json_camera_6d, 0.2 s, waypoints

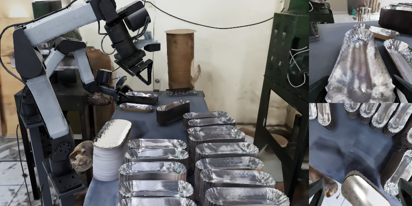R -47 -87 891, 37 73 58, 52 35 -78, 98. L -115 -30 1447, 94 28 -16, -26 36 -90, 82. Camera 554, 0 -92 -38
{"right": {"position": [-0.047, -0.087, 0.891], "rotation": [0.770, -0.587, 0.251, 0.522, 0.354, -0.776], "gripper": 0.098}, "left": {"position": [-0.115, -0.030, 1.447], "rotation": [0.196, -0.890, -0.412, -0.262, 0.357, -0.897], "gripper": 0.082}}

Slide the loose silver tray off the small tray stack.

{"right": {"position": [-0.047, -0.087, 0.891], "rotation": [0.770, -0.587, 0.251, 0.522, 0.354, -0.776], "gripper": 0.098}, "left": {"position": [-0.157, -0.046, 1.453], "rotation": [0.197, -0.890, -0.410, -0.265, 0.355, -0.897], "gripper": 0.088}}
